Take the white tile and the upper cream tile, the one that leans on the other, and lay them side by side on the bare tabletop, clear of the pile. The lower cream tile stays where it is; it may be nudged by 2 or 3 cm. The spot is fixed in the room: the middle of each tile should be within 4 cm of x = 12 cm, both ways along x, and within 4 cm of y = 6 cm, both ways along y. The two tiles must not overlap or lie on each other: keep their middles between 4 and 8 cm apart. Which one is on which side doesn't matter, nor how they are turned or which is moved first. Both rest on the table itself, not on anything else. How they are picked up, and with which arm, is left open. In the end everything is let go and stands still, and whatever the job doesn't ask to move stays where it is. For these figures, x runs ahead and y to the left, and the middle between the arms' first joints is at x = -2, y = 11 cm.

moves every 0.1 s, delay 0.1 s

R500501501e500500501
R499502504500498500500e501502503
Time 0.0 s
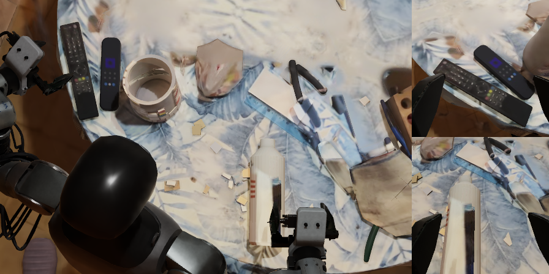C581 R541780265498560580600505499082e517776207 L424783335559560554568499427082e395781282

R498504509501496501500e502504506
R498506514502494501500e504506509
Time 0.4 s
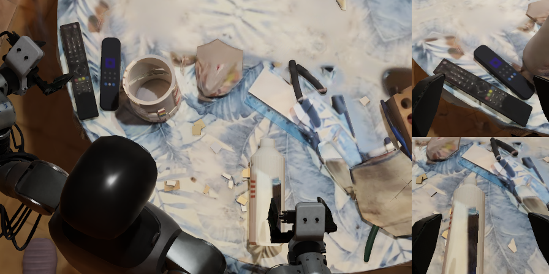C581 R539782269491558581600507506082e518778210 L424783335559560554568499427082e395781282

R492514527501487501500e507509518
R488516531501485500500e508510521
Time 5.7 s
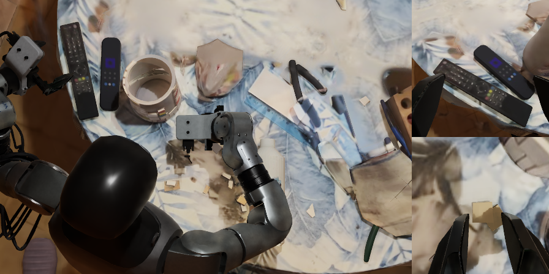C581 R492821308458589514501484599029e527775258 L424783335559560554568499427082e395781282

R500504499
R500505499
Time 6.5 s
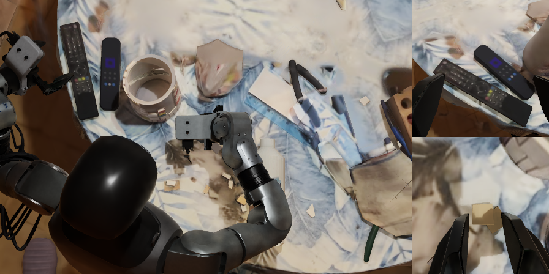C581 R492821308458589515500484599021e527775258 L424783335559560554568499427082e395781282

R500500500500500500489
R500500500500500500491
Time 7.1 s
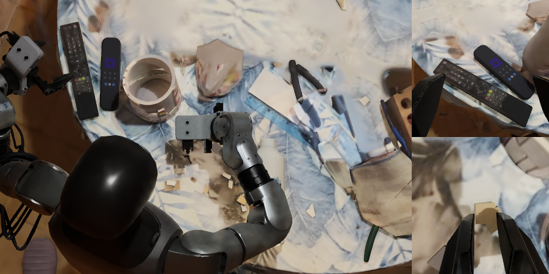C581 R492821308458589515500484599019e527775258 L424783335559560554568499427082e395781282

R497480492
R494472485
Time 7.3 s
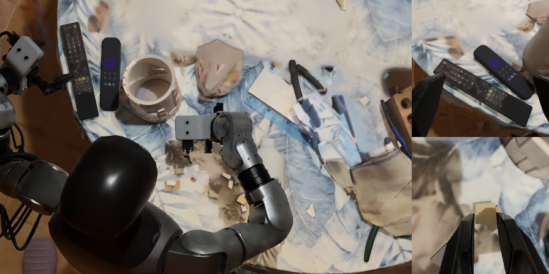C581 R492818308458590514500484599019e528774257 L424783335559560554568499427082e395781282

R494478488
R496490494
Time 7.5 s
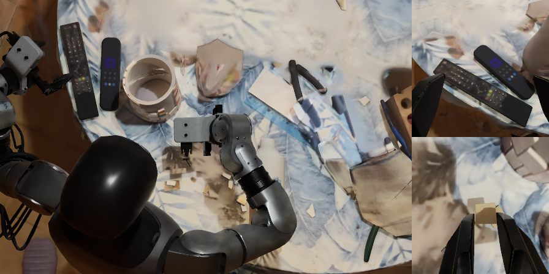C581 R491813305458590515499483599019e529773256 L424783335559560554568499427082e395781282

R498498499
hold
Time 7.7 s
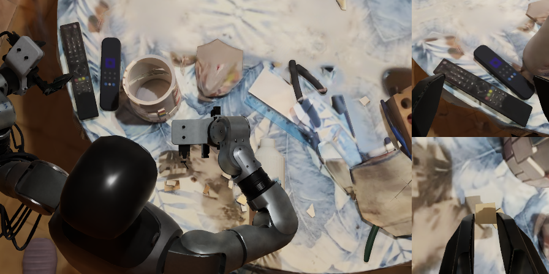C581 R490813305458590515499484599019e530773256 L424783335559560554568499427082e395781282

hold
R497501497499503503490e500503495
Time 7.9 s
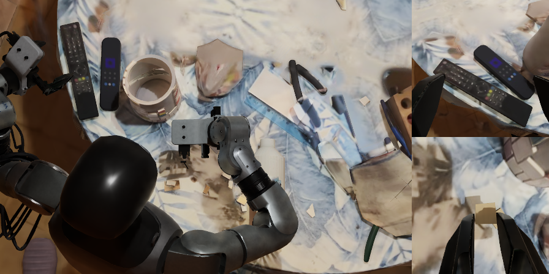C581 R490813305458590515499484599019e530773256 L424783335559560554568499427082e395781282

R493505489498509509490e501507485
R488510479497517515490e502511472
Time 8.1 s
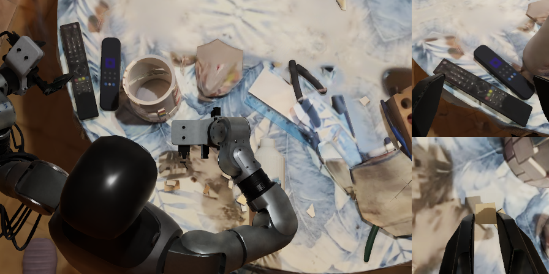C581 R489814303455588515504485599019e530775254 L424783335559560554568499427082e395781282

R485512470495523518490e502512462
R486511466492526517490e500509460
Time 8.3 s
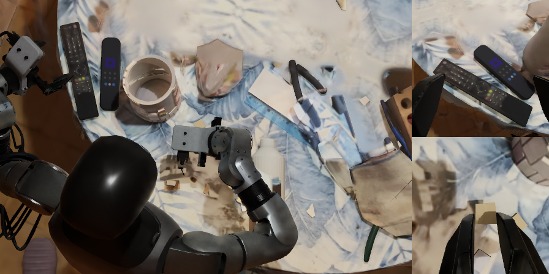C581 R487817297448584518519490598019e530777248 L424783335559560554568499427082e395781282

R489508467492523513490e499506464
R493505475494516508490e499503475
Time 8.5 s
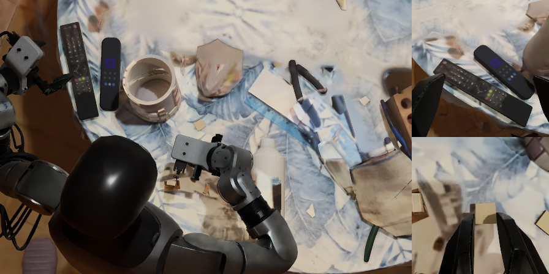C581 R485819291444580522534498594019e530778241 L424783335559560554568499427082e395781282

R496502488497508503490e499501488
R498500497
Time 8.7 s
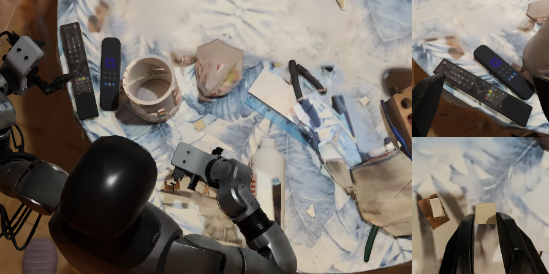C581 R485819288444579524540501592019e530778238 L424783335559560554568499427082e395781282

R499501498
hold
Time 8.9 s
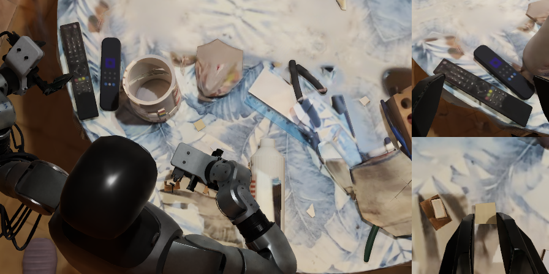C581 R485819288444579524541502591019e530778238 L424783335559560554568499427082e395781282

hold
hold
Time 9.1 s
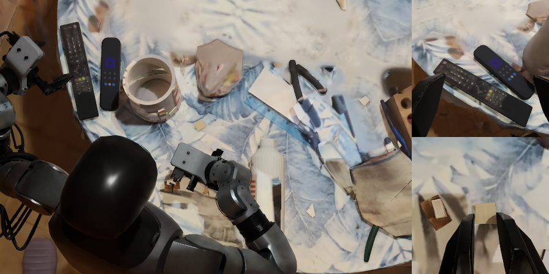C581 R485819288444579524541501591019e530778238 L424783335559560554568499427082e395781282

hold
hold
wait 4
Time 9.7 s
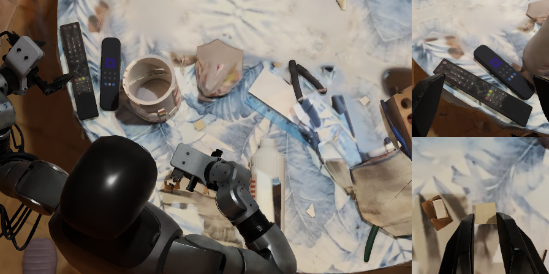C581 R485819288444579524541502591019e530778238 L424783335559560554568499427082e395781282

hold
R500503500
R500506499
R500507499
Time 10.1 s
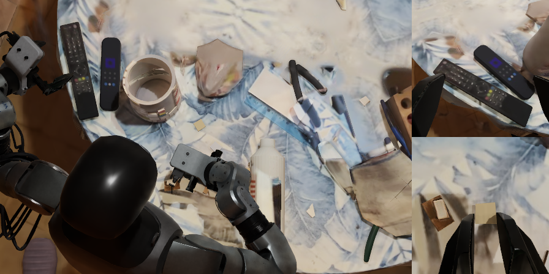C581 R484820287443579523541502591019e529779237 L424783335559560554568499427082e395781282

R500506500
R501503502501500500514
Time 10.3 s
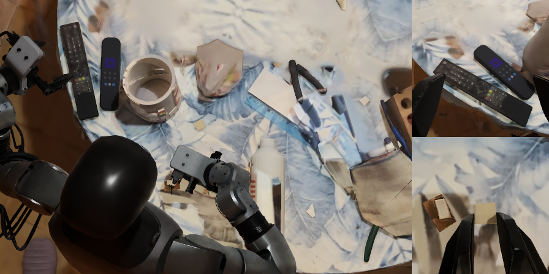C581 R484821287443579523541502591019e529779237 L424783335559560554568499427082e395781282

R501502502501500500511
R502501502501500500507
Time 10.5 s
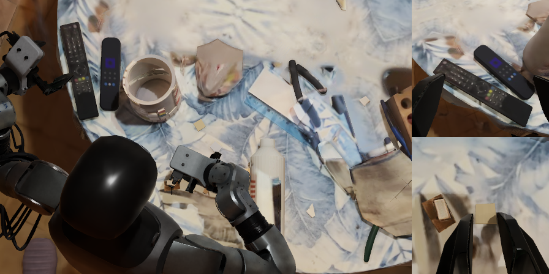C581 R484821287443579523540502591029e529779237 L424783335559560554568499427082e395781282

R502501502
R502500502
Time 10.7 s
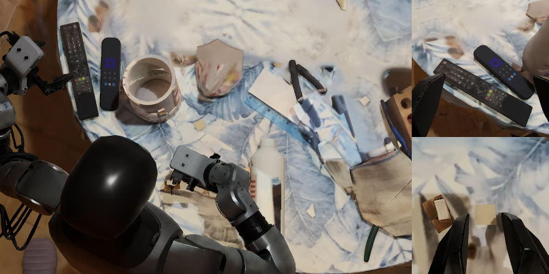C581 R484821287442578523540502592029e529779237 L424783335559560554568499427082e395781282

R502500501
R502493501
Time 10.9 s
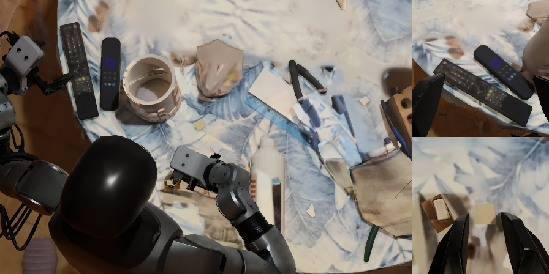C581 R484821288443579524540502591029e529779237 L424783335559560554568499427082e395781282

R501486501
R512468508
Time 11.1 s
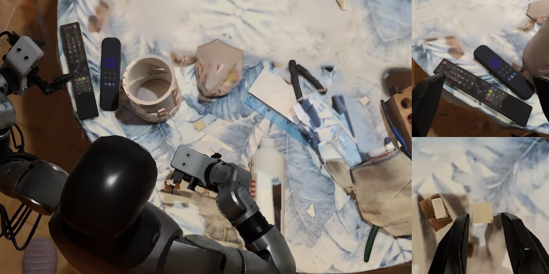C581 R485820288444579525541501591029e530778237 L424783335559560554568499427082e395781282

R523454515
R520465513
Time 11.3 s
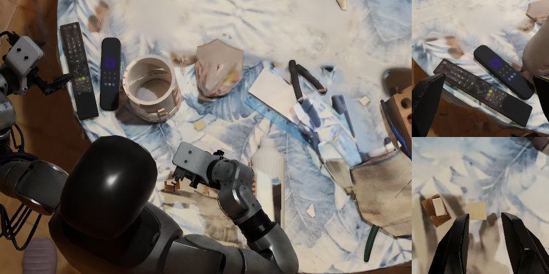C581 R489813291445579525541500591029e532776239 L424783335559560554568499427082e395781282

R508483505
R500496500
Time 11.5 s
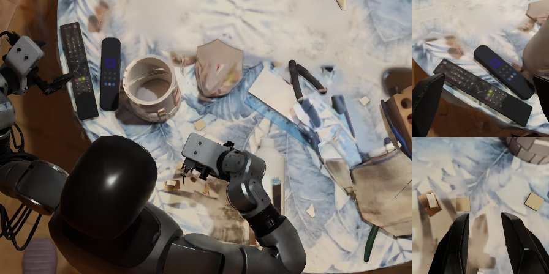C581 R491809292444579524541501591029e533774240 L424783335559560554568499427082e395781282

R501498501
hold
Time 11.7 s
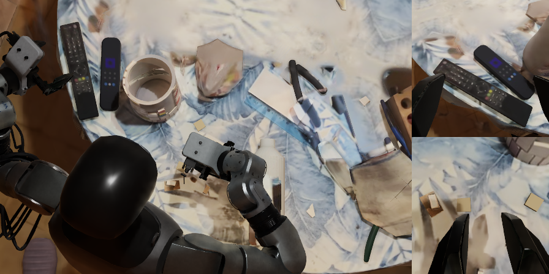C581 R491809292443579524541501591029e533774240 L424783335559560554568499427082e395781282

hold
hold
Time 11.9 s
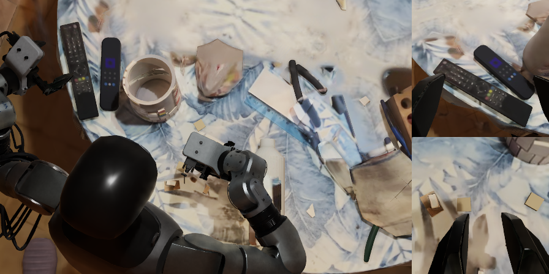C581 R491809292443579524541502591029e533774240 L424783335559560554568499427082e395781282

hold
hold
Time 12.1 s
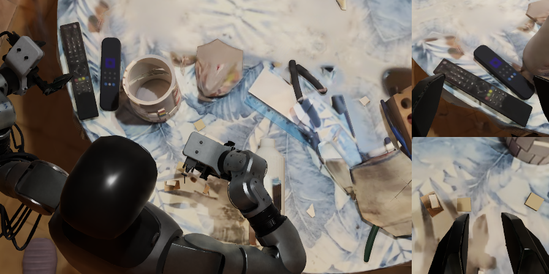C581 R491808292443579524541501591029e533773241 L424783335559560554568499427082e395781282

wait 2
R501502502499502499500e500499504
R506508509496508497500e500499511
R513516515492516493500e500497519
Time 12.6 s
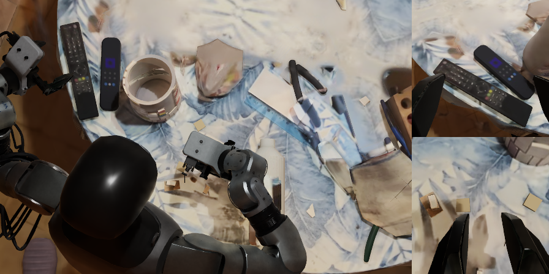C581 R491808294445579525543501590029e533773242 L424783335559560554568499427082e395781282

R521524516489521489500e499496525
R526527511487521485500e498494526
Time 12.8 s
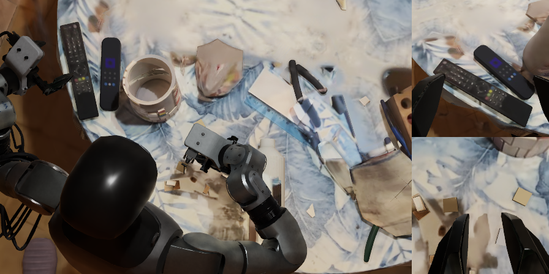C581 R494811298453584528553502585029e533772246 L424783335559560554568499427082e395781282

R528526504487519484500e498494523
R522519500490513487500e498496516
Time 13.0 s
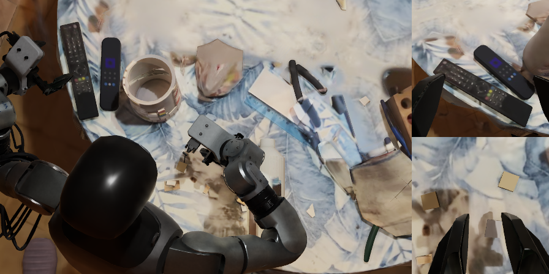C581 R499815300464590527563502578029e533771250 L424783335559560554568499427082e395781282

R513512497494507492500e499498507
R505506497497502497500
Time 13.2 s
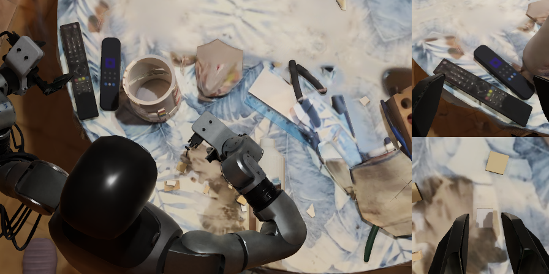C581 R502818299471593524567502574029e533770252 L424783335559560554568499427082e395781282

R502502499
hold
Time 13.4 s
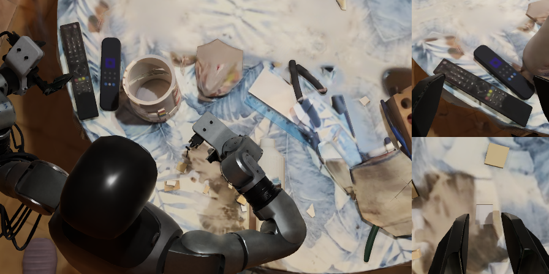C581 R502818299471593523567502574029e533770253 L424783335559560554568499427082e395781282

hold
hold
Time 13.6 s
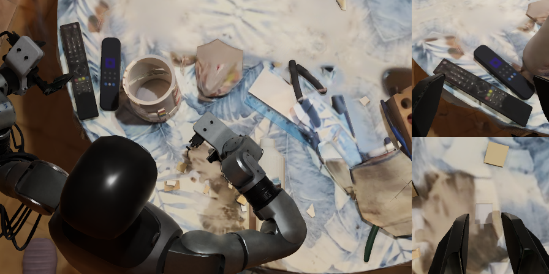C581 R502818299472593523567502574029e533770253 L424783335559560554568499427082e395781282

hold
R500501500
R500503499
R501504499500501499500
R501505499
R501505498
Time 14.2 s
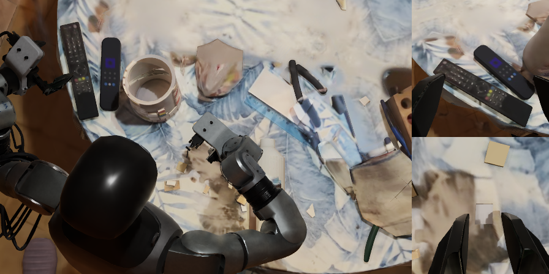C581 R502819299472593524567502574029e533771253 L424783335559560554568499427082e395781282

R501505498
R501505499
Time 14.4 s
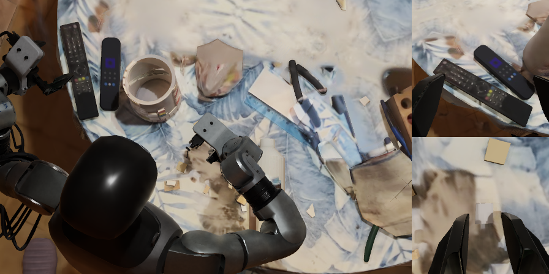C581 R502820298472593523568502574029e533771252 L424783335559560554568499427082e395781282

R500505500
R500505500
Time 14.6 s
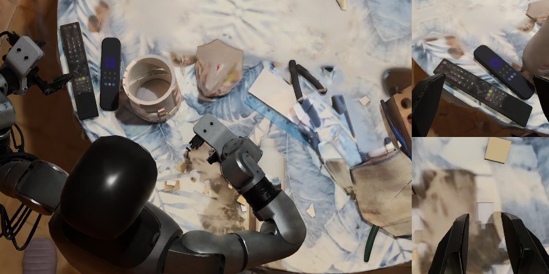C581 R503820298472593523568502574029e533771252 L424783335559560554568499427082e395781282

R500505500
R500505499
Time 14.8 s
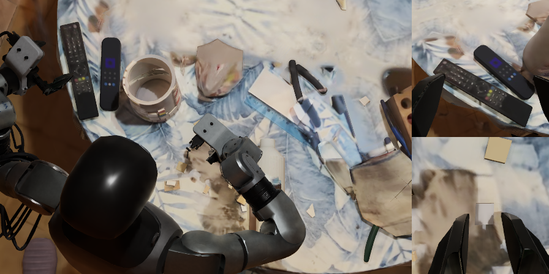C581 R503821298472593523568502574029e532771252 L424783335559560554568499427082e395781282

R500504499
R500504500
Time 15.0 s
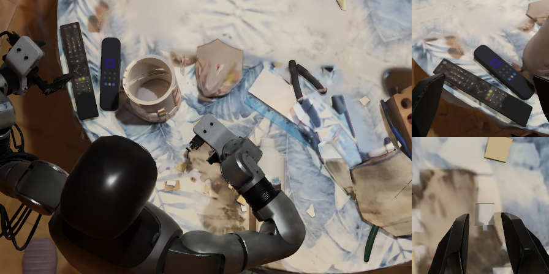C581 R503821298472593523568502574029e532771252 L424783335559560554568499427082e395781282

R500505500
R500505499
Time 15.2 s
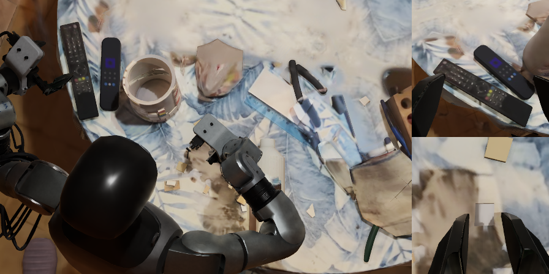C581 R502821299472593524568501574029e532771252 L424783335559560554568499427082e395781282

R500506498
R500500500500500500500
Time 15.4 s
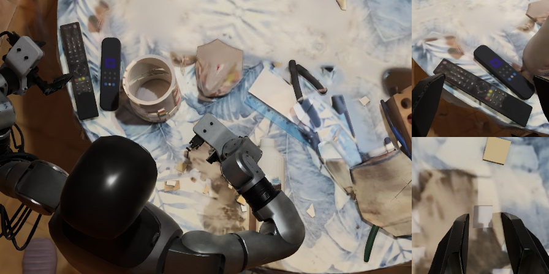C581 R502821299472593524567501574029e532772252 L424783335559560554568499427082e395781282

hold
hold
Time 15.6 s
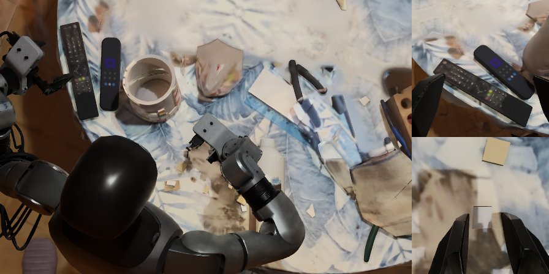C581 R502821299472593525567501574029e532772252 L424783335559560554568499427082e395781282

hold
R500501500500500500479
R500501500500500500479
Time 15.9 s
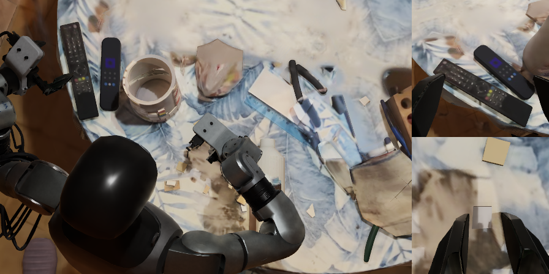C581 R503821299472593525567501574019e532772252 L424783335559560554568499427082e395781282

R500500500500500500489
R500500500500500500492
